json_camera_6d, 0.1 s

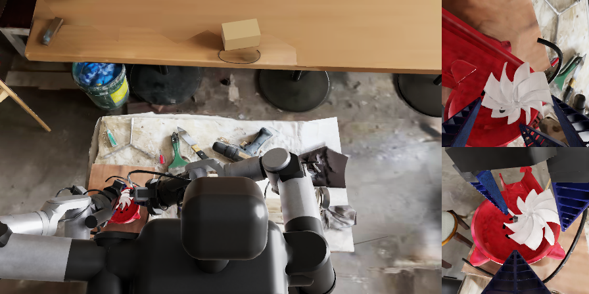R -292 192 1255, -82 30 49, -16 -94 32, 0. L -350 178 1252, 8 -7 99, 42 -90 -9, 94. Camera 1427, 1 -33 -94
{"right": {"position": [-0.292, 0.192, 1.255], "rotation": [-0.557, -0.183, -0.810, -0.155, -0.935, 0.318], "gripper": 0.000}, "left": {"position": [-0.350, 0.178, 1.252], "rotation": [-0.904, -0.426, 0.040, 0.421, -0.902, -0.094], "gripper": 0.094}}

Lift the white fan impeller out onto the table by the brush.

{"right": {"position": [-0.292, 0.192, 1.255], "rotation": [-0.556, -0.183, -0.811, -0.156, -0.935, 0.318], "gripper": 0.000}, "left": {"position": [-0.351, 0.176, 1.255], "rotation": [-0.904, -0.426, 0.036, 0.422, -0.902, -0.093], "gripper": 0.094}}
